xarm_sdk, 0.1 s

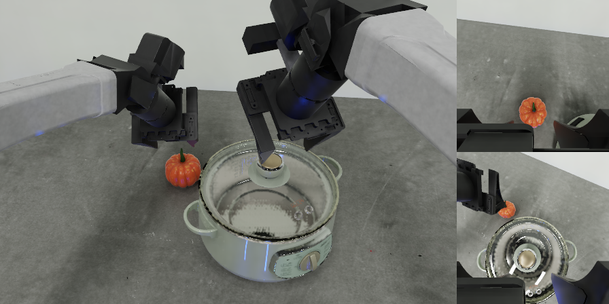R 381 -112 232, 47 22 -85, 44 -90 1, 74. L 507 94 123, 65 -6 -76, 3 -99 10, 73. Camera -33 -61 601, 74 6 -67, 8 -100 0
right.set_servo_cartesian([380.8, -112.3, 231.8, 179.5, -31.6, 26.3])
right.set_gripper_position(847)
left.set_servo_cartesian([507.0, 93.6, 122.7, 172.2, -40.2, 6.9])
left.set_gripper_position(836)

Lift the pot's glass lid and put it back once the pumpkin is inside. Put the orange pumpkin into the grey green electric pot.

right.set_servo_cartesian([381.5, -112.6, 232.6, 179.6, -31.7, 26.2])
left.set_servo_cartesian([504.9, 93.6, 113.2, 173.0, -39.0, 6.3])
